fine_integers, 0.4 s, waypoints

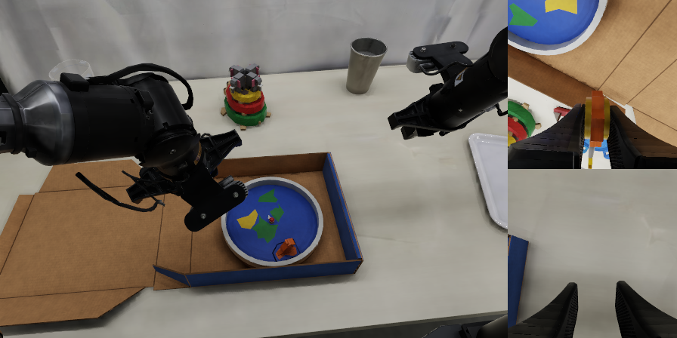R 319 -267 165, 41 5 -91, 13 -99 0, 28. L 260 109 152, 42 -1 -91, -40 90 -19, 16. Camera -49 37 548, 63 -4 -78, -9 -100 -2
31877,-26688,16527,-30425,-1932,-6567,2783,25963,10867,15166,-6177,26506,-1502,1588

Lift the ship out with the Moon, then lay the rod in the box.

31876,-26684,16524,-30425,-1934,-6559,2852,24887,10807,14866,-5132,26877,-1410,1310
